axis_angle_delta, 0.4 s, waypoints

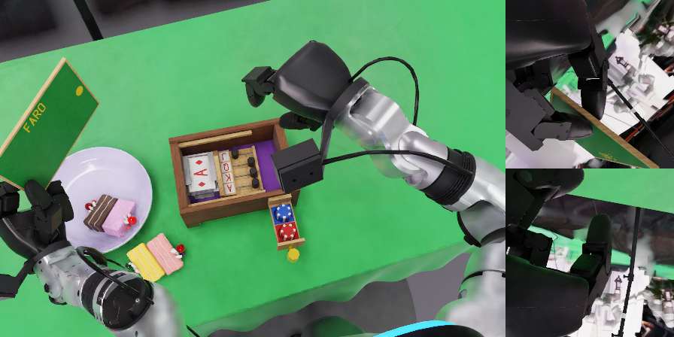R 356 -70 259, 42 20 -89, 65 61 45, 33, tips 14 60 132, 13 101 127, -32 41 64. L 382 267 220, 44 -52 73, -76 -65 0, 4, tips 7 -79 119, 8 -90 126, -39 -44 57. Camera 72 59 771, 38 -13 -92, -34 -94 0

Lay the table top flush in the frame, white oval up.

right position: 0.1 -1.2 5.2; rotation: 0.43 0.82 -0.37 9.0; gripper: 4.1; index: 0.0 0.0 0.0
left position: -0.4 -3.4 1.0; rotation: -0.05 -0.69 -0.72 5.9; gripper: 0.0; thumb: 0.0 0.0 0.0; index: 0.0 0.0 0.0
